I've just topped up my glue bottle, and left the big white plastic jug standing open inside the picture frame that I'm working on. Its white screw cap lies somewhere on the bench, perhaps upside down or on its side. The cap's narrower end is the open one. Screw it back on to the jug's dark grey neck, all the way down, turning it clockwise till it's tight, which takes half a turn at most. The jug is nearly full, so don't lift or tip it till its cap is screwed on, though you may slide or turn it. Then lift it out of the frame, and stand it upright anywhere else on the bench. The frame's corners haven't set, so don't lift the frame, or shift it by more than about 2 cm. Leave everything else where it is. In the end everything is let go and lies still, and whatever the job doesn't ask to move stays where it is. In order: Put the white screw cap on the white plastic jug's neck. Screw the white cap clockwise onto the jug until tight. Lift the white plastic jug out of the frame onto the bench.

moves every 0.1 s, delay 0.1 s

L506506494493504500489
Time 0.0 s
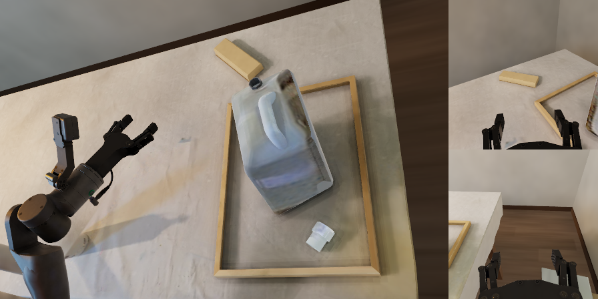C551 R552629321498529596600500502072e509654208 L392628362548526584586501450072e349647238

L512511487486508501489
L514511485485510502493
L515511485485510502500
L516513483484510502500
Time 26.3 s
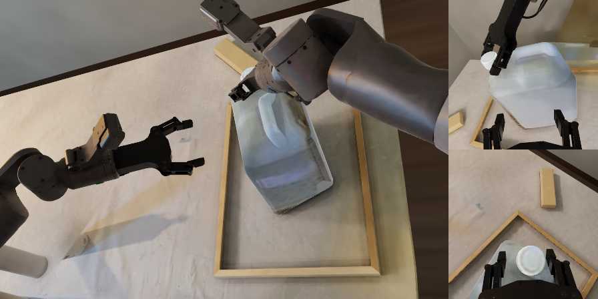C551 R453623363446564555571499570057e542573268 L428625338584544531523522405071e317586259

R504500502500483501500
R504500503500483500500
R502499502500483499493
R502498502500483499493
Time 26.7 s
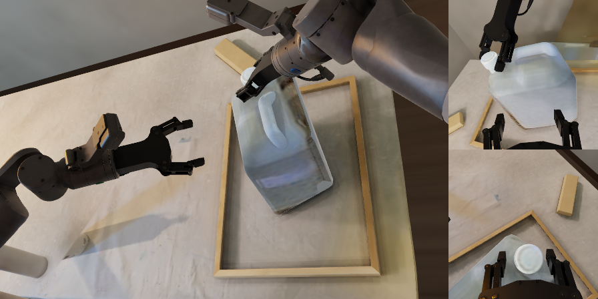C551 R453624363433563539551501586055e540573269 L428625338584544531523522405071e317586259

R503499503501491500460
R503500504501499500460
R501500501500500500461
R501500500500500500464
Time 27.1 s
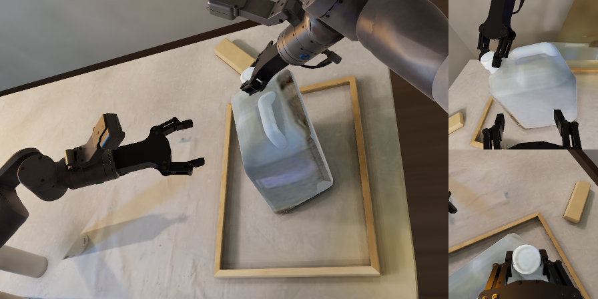C551 R453623363430563533543500590037e538572271 L428625338584544531523522405071e317586259

R501500501500500500464
R501500501500500500464
hold
hold
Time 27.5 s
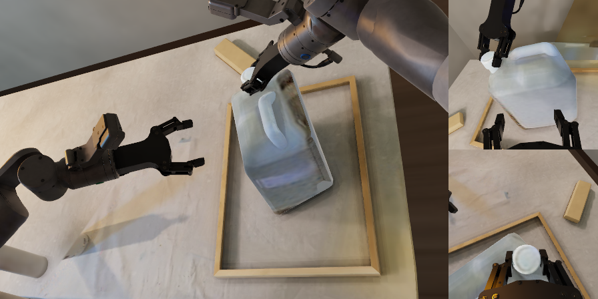C551 R454623363430563533543500590037e538572270 L428625338584544531523522405071e317586259

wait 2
R501501501500508499490
R501502501500516499490
R502503499500519500490
R502504498500519500490
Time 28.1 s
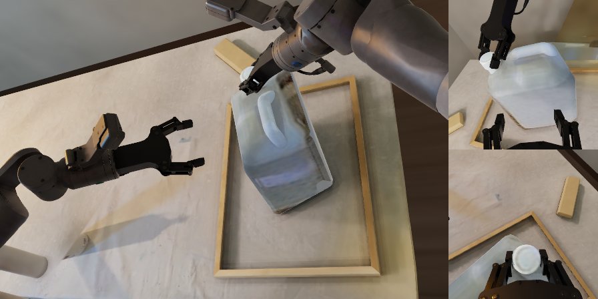C551 R453623364437563546559500581037e541573269 L428625338584544531523522405071e317586259

R502504498500519500490
R501504498499519500490e505518498
R501504498499519500490e502520501
R501504498499519500490
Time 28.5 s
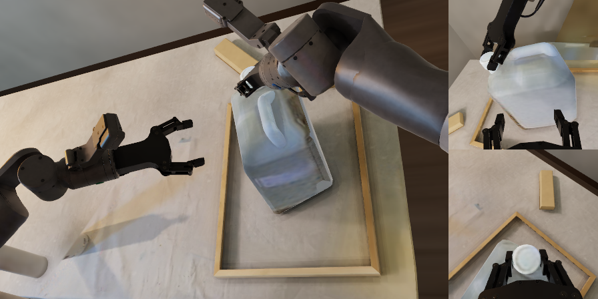C551 R454623364453563562580500561037e543578268 L428625338584544531523522405071e317586259

R501504498499519499490
R500504498500518499490
R500504497500518500490
R500504497499518500490
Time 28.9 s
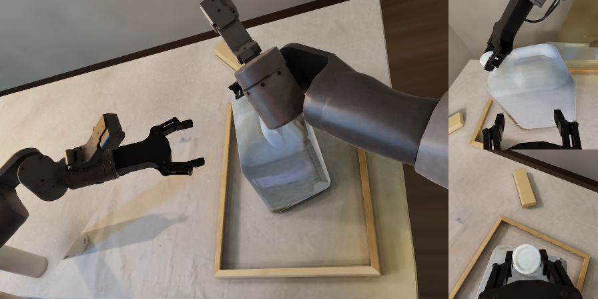C551 R455623365472562573593500536037e539582271 L428625338584544531523522405071e317586259

R500504498499518500490
R499504498499519500490e478510514
R499504497499519500490e475507515
R498504497498518500490
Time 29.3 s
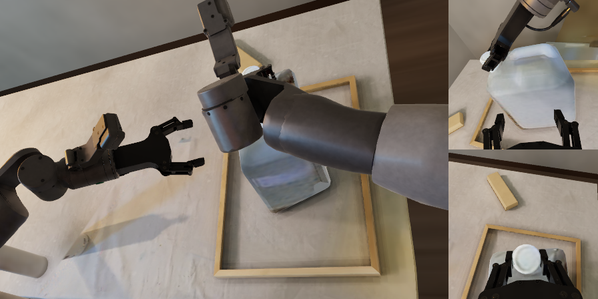C551 R456623365493562578600501508037e532584275 L428625338584544531523522405071e317586259

R498504498498518500490
R500500500500500500490
R500500500500500500490
R504500499500504500490
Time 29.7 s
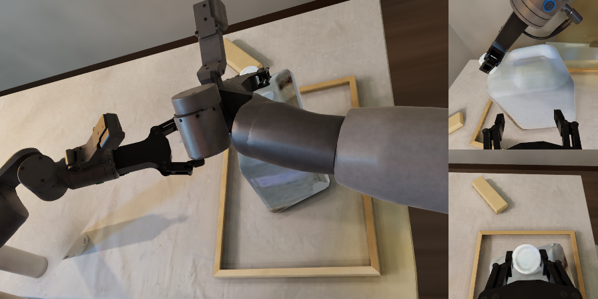C551 R457623365503562578600500496037e527584278 L428625338584544531523522405071e317586259

R497501498
R497500498
R497500498
R497502498499506501490
R497504498498512501490
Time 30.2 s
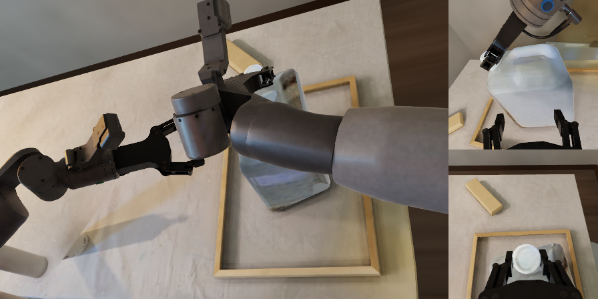C551 R457623365508562578600500490037e524581279 L428625338584544531523522405071e317586259

R496504498498515501490e470458509
R497503499499514499490e466452506
R498502499499508498490
R498502499
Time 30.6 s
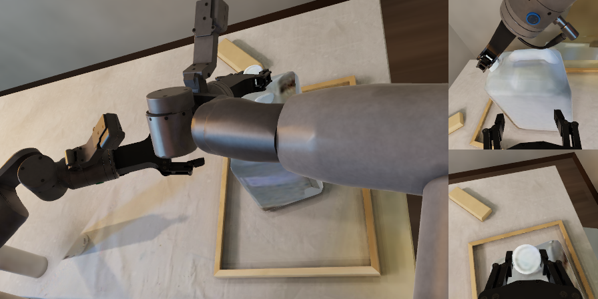C551 R457623365522564574596500472037e516571281 L428625338584544531523522405071e317586259

R498503499
R498503499
R498503499
R498503499
R498503499
R498503498
R497502498
R496501499
R497501499500499500524
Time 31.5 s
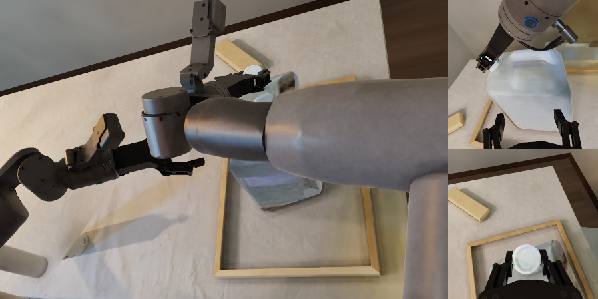C551 R457623365522564574596500471037e514569281 L428625338584544531523522405071e317586259

R497501499500499500524
R497501499500499500521
R499500499500500500505
hold
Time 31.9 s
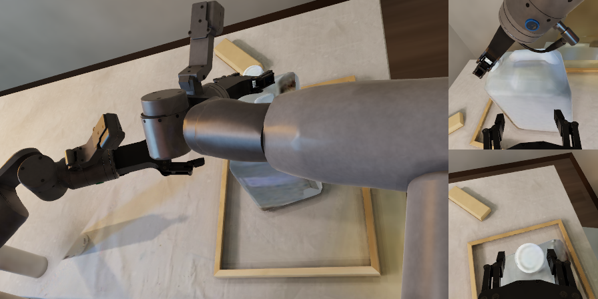C551 R456624365522564574596500472060e513569281 L428625338584544531523522405071e317586259

hold
hold
R498487493500500500506 L504495500504506505490
R496474486500500500506 L508489500507511510490
R507467486502497500511 L512484502509512510493
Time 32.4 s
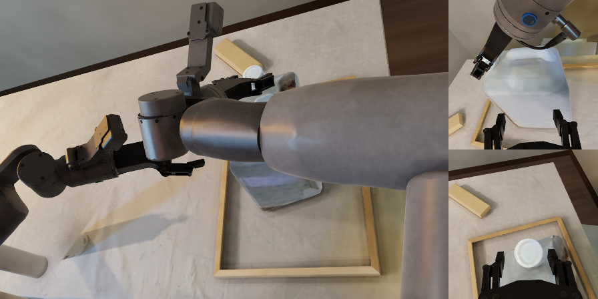C551 R455620362521564574596500472065e515566280 L429624337583549526514527405063e318586262

R521472486502495500508 L512485502509511510500
R522482491502496500505 L508490501506507507500
R523488493502495500500 L507491502505506505500
R530492493502493500500 L507494501506508506500
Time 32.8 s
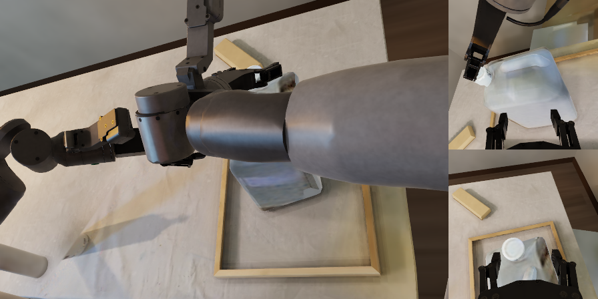C551 R462613357516563576598500480072e526560274 L432621338580556521499537407062e321586269

R539492493503493500500e549510475 L509493501506509507500
R526496495502495500500e534511483 L506494501504505504500
R524498493501495501500 L506494502504505504500
R529495493502493500500 L506496501505507506500
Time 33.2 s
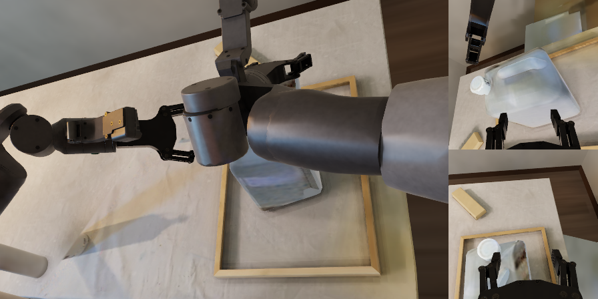C551 R473611355508560579599501489072e540562266 L434620338577562517487542410062e323586274

R540493493503493500500 L509494501506508507500
R527495494502495500500 L506495501504505504500
R527495494502496500500 L507495501504506504500
R530494493502493500500 L507497501505508506500
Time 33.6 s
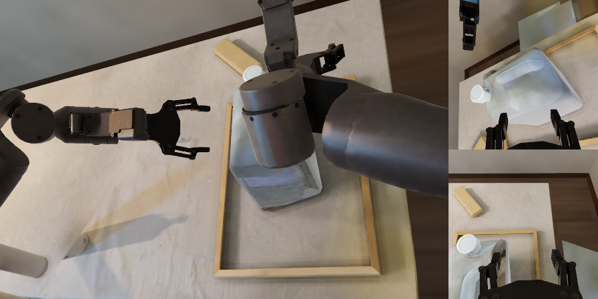C551 R484608352500558582600501499072e552565254 L437619338573567515475546415062e326585279

R540494492502493501500e532519458 L509495501506509507500
R528495495502496501500e521517472 L506496501504505504500
R527497494502496501500 L506497501504505504500
R529495492502493500500 L507499500505507506500
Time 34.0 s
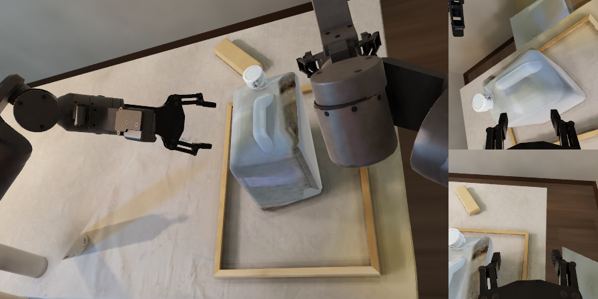C551 R495606350492555583600501509072e561569240 L439618339569572513464549421062e330584284

R540494492502494500500 L509497500506509507500
R528496495502497500500 L506497500504506505500
R514498498 L508498501505508506500
R502499500 L510499501507511510500
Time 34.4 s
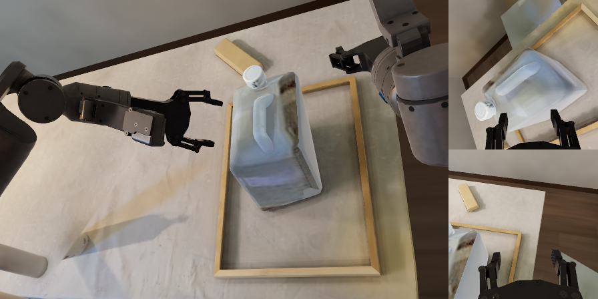C551 R505605348488553584599500514072e565572230 L441617339563577511451550429062e334581289

R501500500 L513498501508513511500
L512497502509514511500
L511498502509514511500
L512499501508513511500
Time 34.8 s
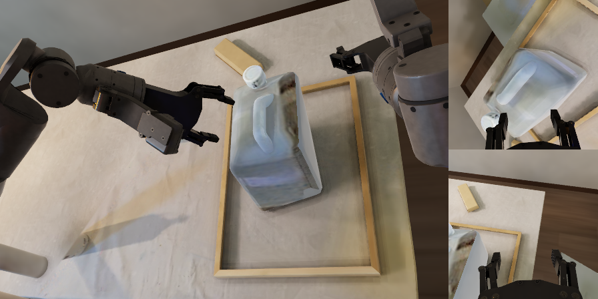C551 R505605348488553584599500514072e566572230 L446617339552585510431548446062e342577295

L512499501508513511500e521476511
L512498501509514511500e521472509
L509497502509513511500
L509498502509513511500
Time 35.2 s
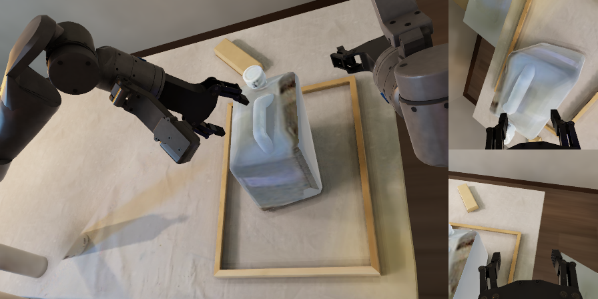C551 R506605348488553584599500514072e566572230 L450617340540591511415541466062e351569300

L510498501509514511500
L510498500508514512500e524472503
L506498500505508507500e515472497
L504496503505506506500
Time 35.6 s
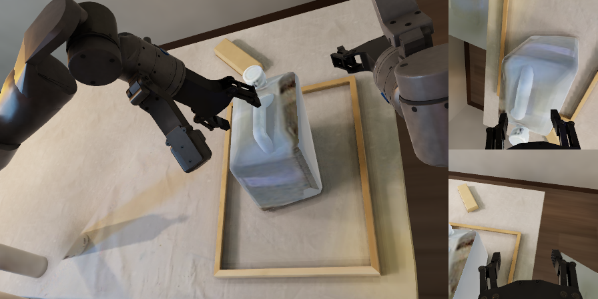C551 R506605348488553584599500514072e566572230 L454617340530594515406532485062e359562302

L504497502506508508500
L506497500506509507500
L505497500505509507488e516476494
L505496501506509508488e518471492
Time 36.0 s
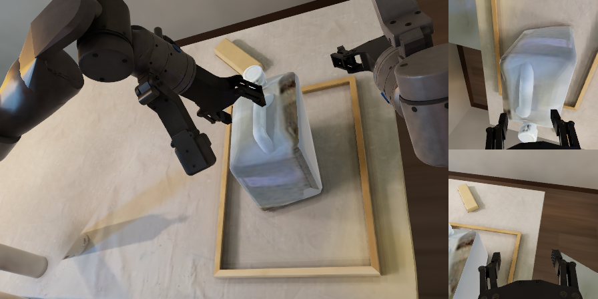C551 R506605348488553584599500514072e566572230 L455616340523596518403523498058e364556301

L504495502507508508492
L502497501504505504500
Le504494498
Le502495498
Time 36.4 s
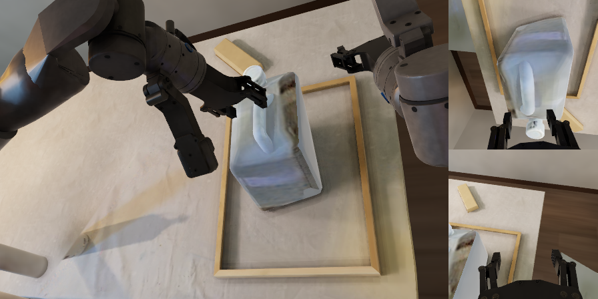C551 R506605348488553584599500514072e566572230 L456615340518596522402517507051e368550300

hold
hold
hold
L502509501500499501493
L503516503500498500493
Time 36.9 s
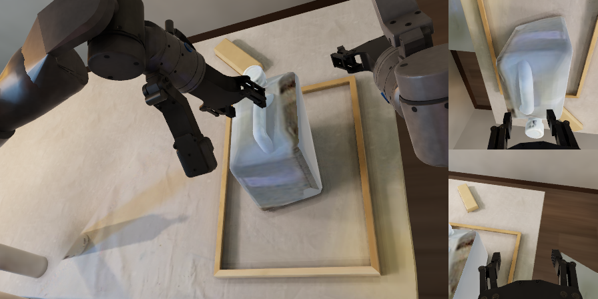C551 R506605348488553584599500514072e566572230 L457616341517596523402516506049e369549299

L503520503499498500495
L501513501e507487494
L501510501500500501494e508483492
L498506505502500501494
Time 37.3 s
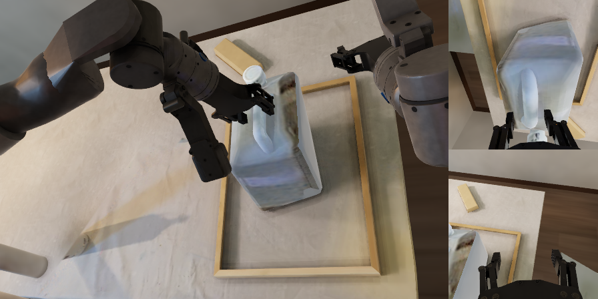C551 R506605348488553584599500514072e566572230 L458621341517596522402517505042e371548299

L499509503
L500509502e506493497
L500508502e508490495
L499506503500500501495
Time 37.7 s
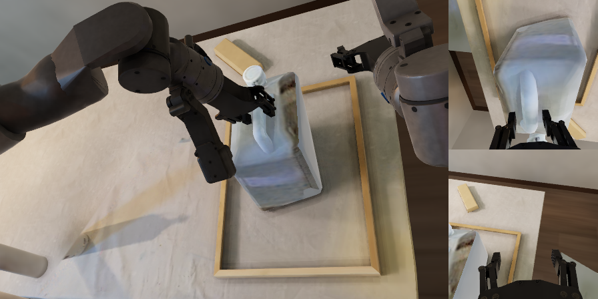C551 R506605348488553584599500514072e566572230 L458625342517596522402517505039e372546298

L500506503500499501495
L501505502
L500504500500500500465
L499503500500500500466e502497498
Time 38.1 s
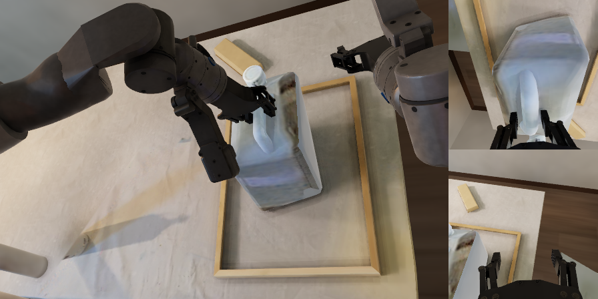C551 R506605348488553584599500514072e566572230 L459626343517596523401516505022e374544298

L499502500500500500478e502496498
L499502500500500500478
L500502500500500500478
hold
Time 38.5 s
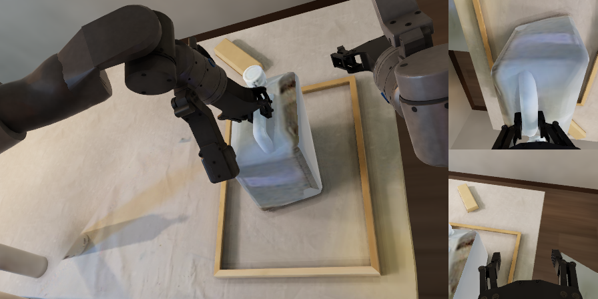C551 R506605348488553584599500514072e566572230 L458626343517596523401516505022e374543297

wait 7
L500497500
L500491500
L499481500
L500472502
L498468506e498484487
L495469508502499498490e496483485
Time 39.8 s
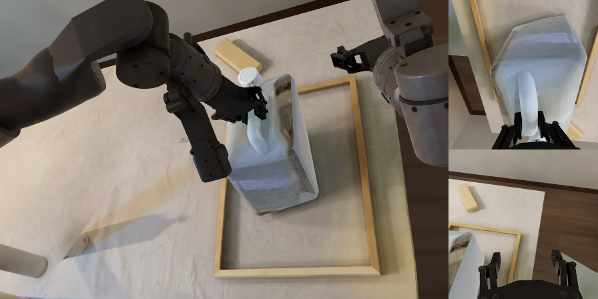C551 R506605348488553584599500514072e566572230 L457621341516597520401515505022e373541295

L484478509
L476485511503500499490
L470489510
L467491509
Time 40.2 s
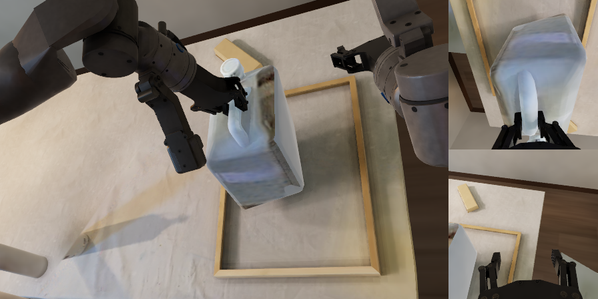C551 R506605348488553584599500514072e566572230 L448617343515597521401514506022e367539291

L474492507
L473492508501500498490
L470492508
L468492510502500499490
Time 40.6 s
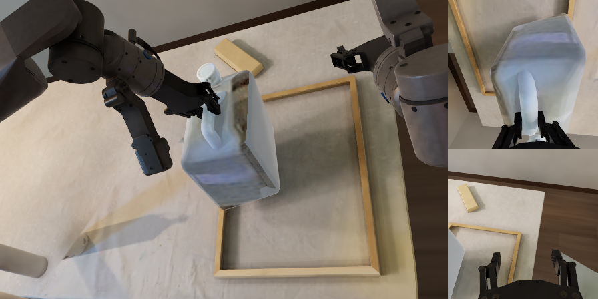C551 R506605348488553584599500514072e566572230 L435617345516597520401515507022e357542288

L468492510
L468492509502501498490
L468493509
L467493509
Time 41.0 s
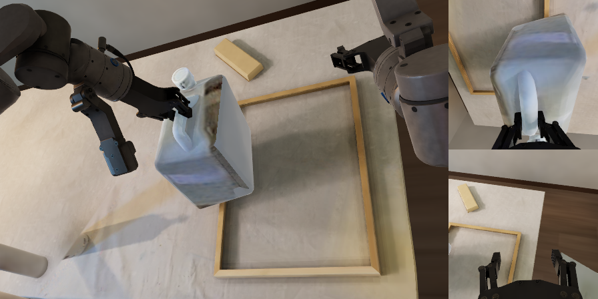C551 R506605348488553584599500514072e566572230 L421617348516597520401515508022e347546285

L467492509
L469492509502500499490
L468492510
L467492510502501498490
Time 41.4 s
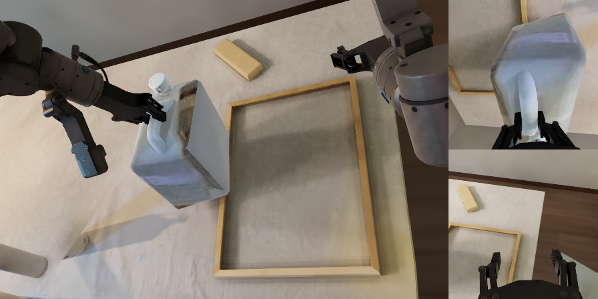C551 R506605348488553584599500514072e566572230 L408617349517597520402515510022e339550281

L471492510
L474493510
L475494508
L483494507
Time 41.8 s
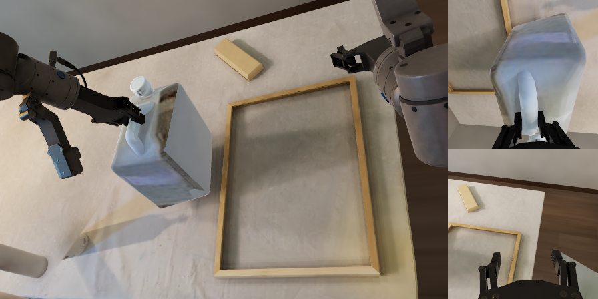C551 R506605348488553584599500514072e566572230 L396617352517596520402516511022e333555277

L489499506
L492503505
L493503504e495511500
L498504503e497509502
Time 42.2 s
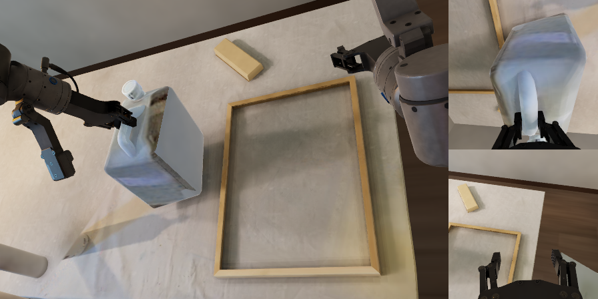C551 R506605348488553584599500514072e566572230 L391620353517597520402515510022e331559276

L504504503
L503504503
L502503503
L503498503
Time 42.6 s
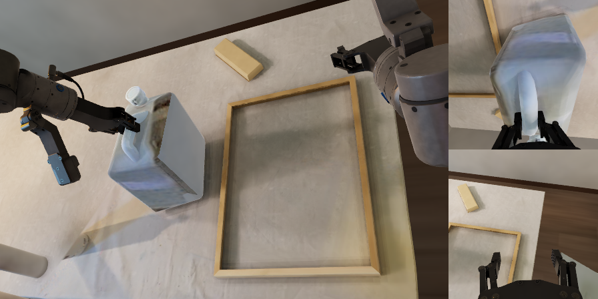C551 R506605348488553584599500514072e566572230 L391624353517596520402515510022e330561276

L503498503
L503499503
L503499503
L502501502
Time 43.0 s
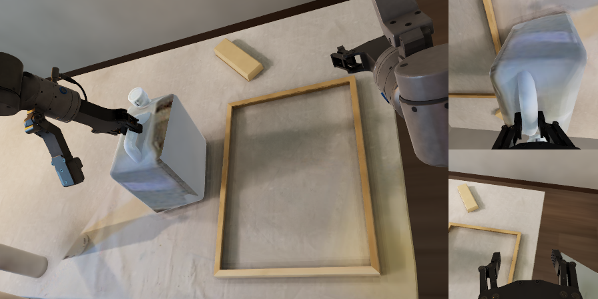C551 R506605348488553584599500514072e566572230 L392625353518596521402516511022e329562276

L501503502
L501503501
L500502500
hold
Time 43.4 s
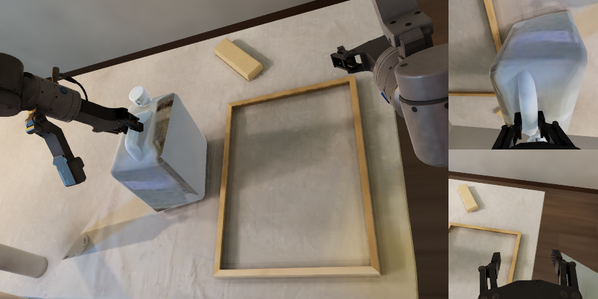C551 R506605348488553584599500514072e566572230 L392625354518596522402516511022e329562276

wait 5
L500502500499500500520
L500502500499500500520
L500502500500500500518
hold
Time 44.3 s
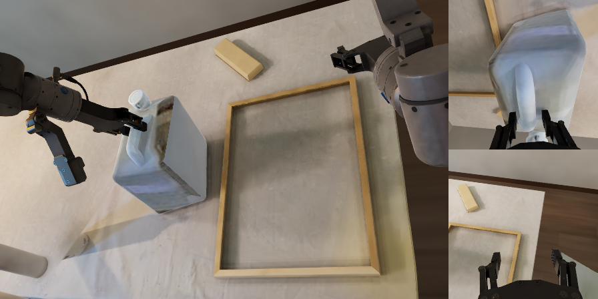C551 R506605348488553584599500514072e566572230 L392625354519596522402517511040e329562277

hold
hold
hold
L497485498499500501514
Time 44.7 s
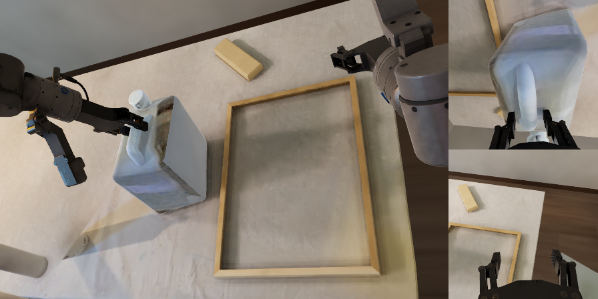C551 R506605348488553584599500514072e566572230 L392625354519596522402517511041e329562276

L495469496499500501514
L495458498501500500509
L495458498
L497474500
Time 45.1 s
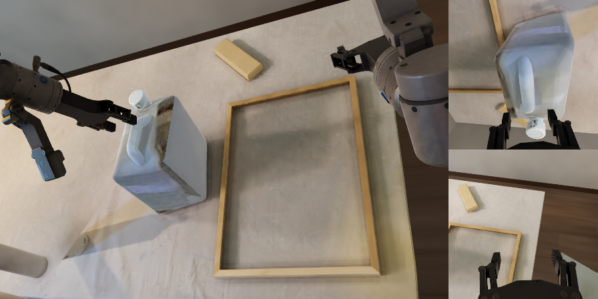C551 R506605348488553584599500514072e566572230 L391612351518596520402517511054e330558275

L498490501
hold
hold
hold
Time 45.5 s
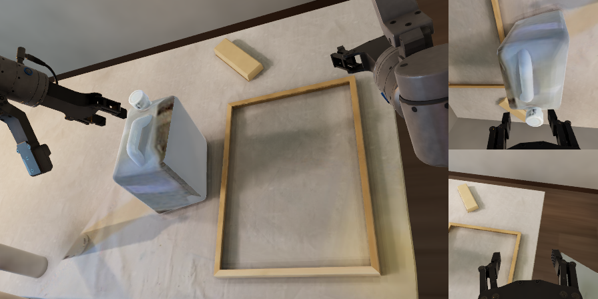C551 R506605348488553584599500514072e566572230 L390610352518596521402516510054e330557274

hold
hold
hold
hold
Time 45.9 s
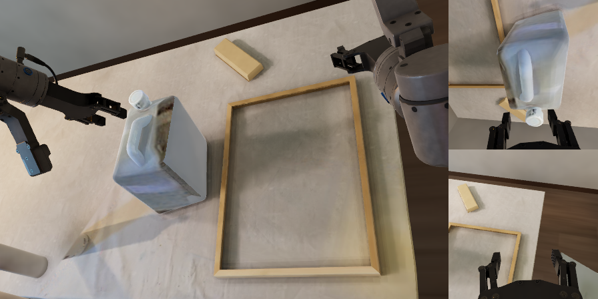C551 R506605348488553584599500514072e566572230 L390610351518596521402516511054e330557274

hold
hold
hold
hold
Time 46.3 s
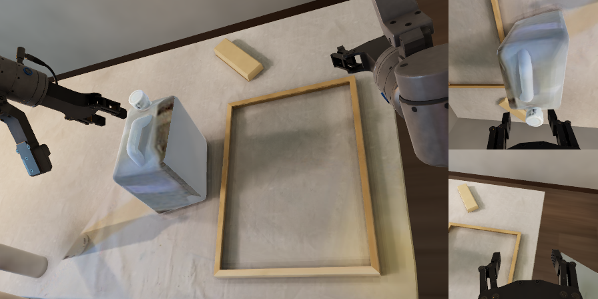C551 R506605348488553584599500514072e566572230 L390610351518596521402516511054e330557274

hold
hold
hold
hold
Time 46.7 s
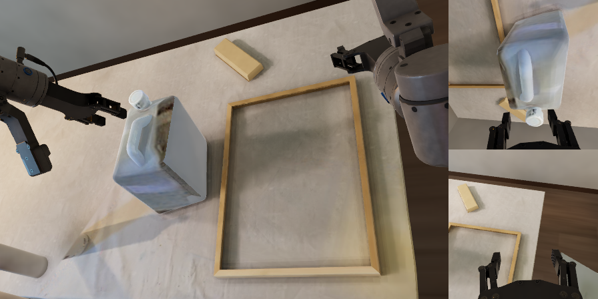C551 R506605348488553584599500514072e566572230 L390610351518596521402516511054e330557274

done
